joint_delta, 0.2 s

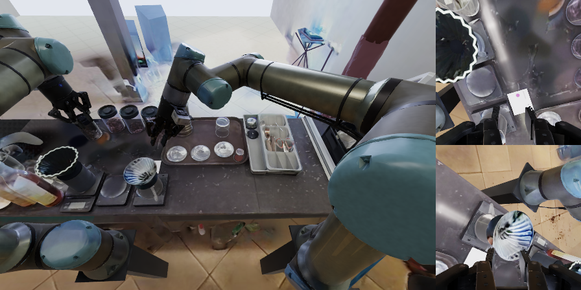R joints 127 -78 90 -107 -59 10, 299 188 292, -27 45 -85, -41 74 53, 35. L joints 88 -102 104 -88 -100 109, 385 464 310, -8 -16 -98, 94 -34 -2, 34. Camera -106 -4 772, 63 -3 -78, -3 -100 1

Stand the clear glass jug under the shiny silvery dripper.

done
